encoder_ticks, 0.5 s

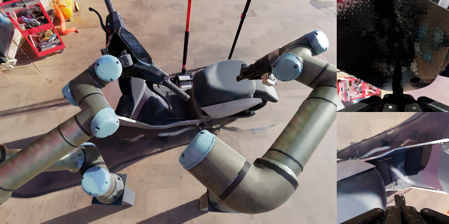R joints 50 -105 94 -76 -58 -38, 453 -328 980, 31 44 -84, -4 89 45, 0. L joints 38 -121 110 -97 -38 -158, 462 276 1037, 73 34 -59, -52 -26 -81, 0. Camera -133 -32 1568, 54 4 -84, 6 -100 -1
2612,849,3115,1185,1390,1613,0,2485,673,3300,945,1617,246,0

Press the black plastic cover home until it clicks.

2612,849,3115,1185,1390,1613,0,2484,671,3300,948,1615,245,0
